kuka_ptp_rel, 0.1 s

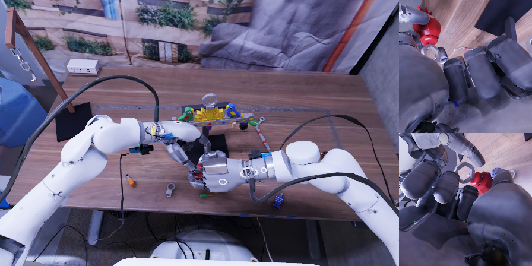R joints -44 -54 -23 -133 -115 47 -35, 380 27 205, 67 49 -56, 40 -87 -28, 36, tips -51 -142 240, -49 -189 241, -19 -135 143, 4 -133 146, 21 -137 140. L joints 46 50 18 -128 11 -1 -50, 387 27 224, -30 -27 -92, 88 -45 -16, 34, tips -82 144 217, -82 189 217, -35 141 113, -14 141 110, 7 145 107. Camera 30 10 881, 58 4 -81, 6 -100 0

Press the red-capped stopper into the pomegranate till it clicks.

R: GRIP(0.0)
L: PTP_REL {A1 0.02, A2 0.04, A3 0.00, A4 0.01, A5 0.02, A6 -0.09, A7 0.07}
L: GRIP(27.9)
